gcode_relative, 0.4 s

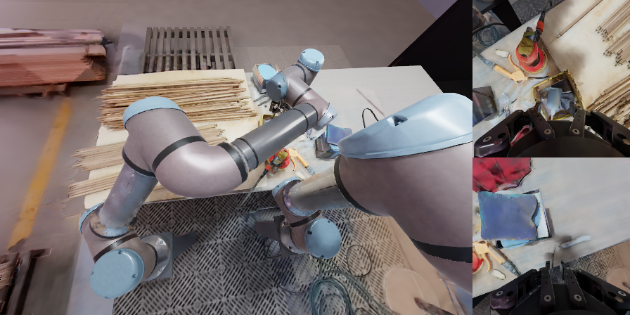R 257 -653 130, 0 0 -100, -37 -93 0, 25. L 519 -323 130, 0 -1 -100, 56 83 -1, 67. Camera 92 -5 751, 37 -11 -92, -13 -99 6

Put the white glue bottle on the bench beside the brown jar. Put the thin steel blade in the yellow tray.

T1 G91 G1 X-1.9 Y5.4 Z-29.9 A0.0 B-0.2 C-3.8 S25.0
T2 G91 G1 X0.0 Y-0.9 Z0.2 A0.2 B-0.3 C0.0 S67.6
